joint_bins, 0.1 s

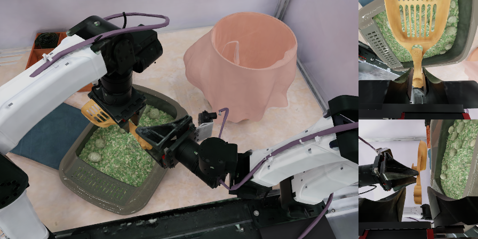R joints 71 80 18 57 35 92, 186 28 183, 80 59 -7, -6 -3 -100, 54. L joints -49 105 104 -90 -13 -86, 226 63 189, 17 15 -97, 60 -80 -2, 20. Camera -113 4 716, 52 -10 -85, -19 -98 0

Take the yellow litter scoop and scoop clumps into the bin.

128 127 128 127 128 128 144 128 128 128 128 128 128 0
